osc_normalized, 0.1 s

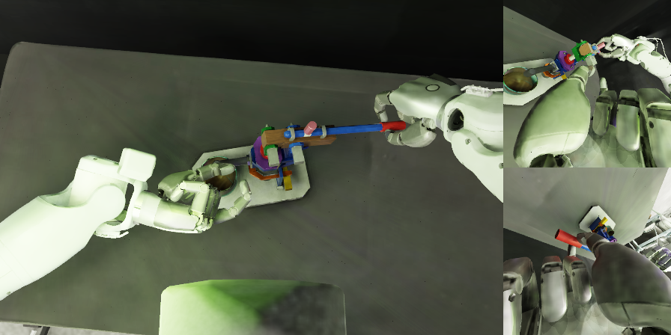R 503 -234 198, -4 22 -97, -99 -11 1, 12, tips -47 -81 195, -45 -101 195, -29 -74 101, -9 -77 96, 10 -85 87. L 398 25 251, 62 -78 -1, -77 -62 16, 23, tips -44 80 195, -43 110 193, -23 80 98, -2 81 92, 15 86 84. Camera 175 2 1053, 28 0 -96, 0 -100 0

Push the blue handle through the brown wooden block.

[0.001, 0.003, 0.066, -0.105, -0.023, -0.002, 1.00, 0.000, 0.000, 0.000, 0.000, 0.000, 0.000, 0.000, 0.000, 0.000, 0.000, 0.000, 0.000, 0.000, 0.000, 0.000, 0.000, 0.000, 0.000, 0.000, 0.000, 0.000, 0.48, 0.000, 0.000, 0.000, 0.000, 0.000, 0.000, 0.000, 0.000, 0.000, 0.000, 0.000, 0.000, 0.000, 0.000, 0.000]
